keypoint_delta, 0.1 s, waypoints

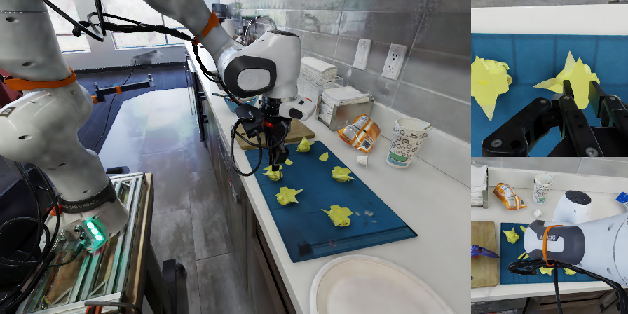R 99 397 554, 0 100 1, -19 -1 98, 24. Camera 451, -2 55 83, 100 4 0

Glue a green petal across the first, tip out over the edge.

R504505502495500521504501474
